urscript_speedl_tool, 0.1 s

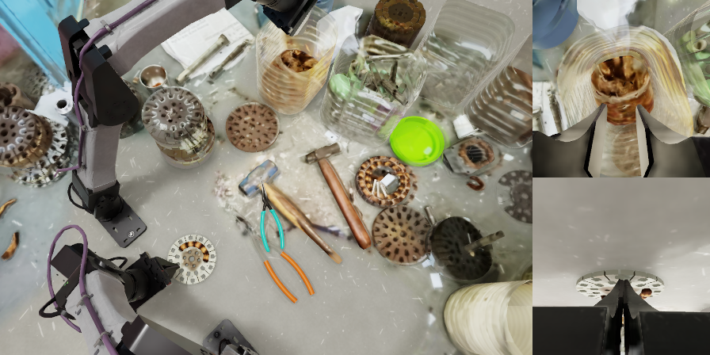R -200 783 64, 18 97 14, -59 -1 81, 0. L 63 578 533, 55 72 43, 61 0 -79, 30. Camera 799, 0 94 33, 100 0 0

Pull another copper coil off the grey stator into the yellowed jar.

speedl(in_tool([0.000, 0.000, 0.000, 0.00, 0.00, 0.00]), a=5) # right
rq_move(255) # right
speedl(in_tool([-0.087, 0.016, -0.105, 0.00, -0.10, -0.16]), a=5) # left
rq_move(167) # left
